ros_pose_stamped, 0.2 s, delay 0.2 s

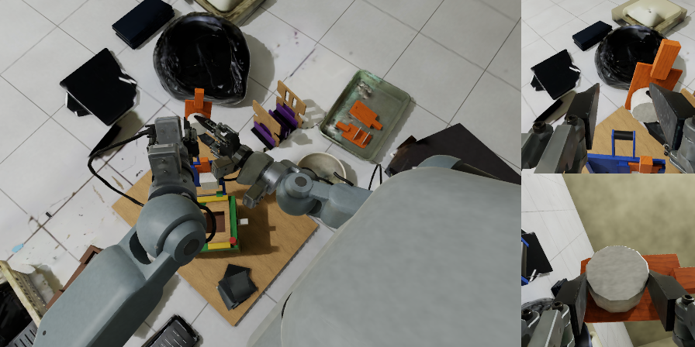R 491 -131 426, 100 8 -1, 3 -32 95, 48. L 477 -77 544, 69 -50 -52, -63 -77 -8, 42. Camera 123 51 1200, 21 -23 -95, -75 -67 0
right_pose: {position: {x: 0.4906, y: -0.1313, z: 0.4261}, orientation: {x: 0.559, y: 0.437, z: 0.588, w: 0.388}}
right_gripper: {position: 0.0478}
left_pose: {position: {x: 0.4768, y: -0.0769, z: 0.5438}, orientation: {x: 0.814, y: -0.311, z: 0.474, w: 0.129}}
left_gripper: {position: 0.0416}

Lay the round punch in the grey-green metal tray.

right_pose: {position: {x: 0.4710, y: -0.1901, z: 0.4006}, orientation: {x: 0.610, y: 0.350, z: 0.590, w: 0.397}}
right_gripper: {position: 0.0039}
left_pose: {position: {x: 0.4757, y: -0.0772, z: 0.5427}, orientation: {x: 0.814, y: -0.312, z: 0.472, w: 0.129}}
